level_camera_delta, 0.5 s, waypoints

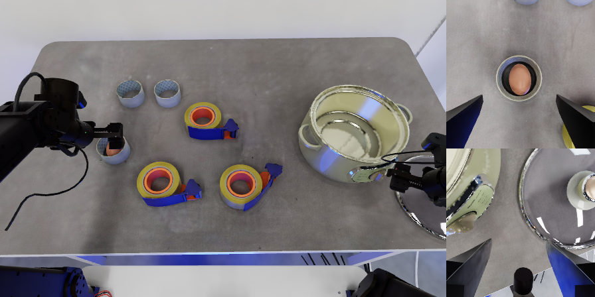R 433 579 226, 15 96 24, 92 -4 -40, 68. L -314 574 359, 0 91 40, 100 0 2, 89. Camera 687, 0 86 51, 100 0 0

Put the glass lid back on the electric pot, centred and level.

R577497511506529500501 L500500500500500500501
